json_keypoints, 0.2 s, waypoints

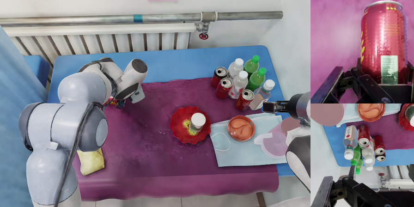R 350 -361 403, 49 0 -87, 0 100 0, 88. L 593 223 22, 6 38 -92, 98 -18 -1, 65. Camera 1 42 1142, 45 0 -89, -4 -100 -2
{"right": {"points": [291.7, -361.3, 507.6, 350.5, -415.1, 403.0, 350.3, -307.4, 402.9]}, "left": {"points": [585.8, 177.4, 132.9, 635.0, 215.5, 21.9, 551.4, 230.5, 22.5]}}

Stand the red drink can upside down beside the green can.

{"right": {"points": [291.8, -361.2, 507.7, 350.6, -415.1, 403.0, 350.4, -307.3, 402.9]}, "left": {"points": [586.3, 174.8, 157.1, 634.9, 212.0, 45.7, 552.5, 226.8, 46.2]}}
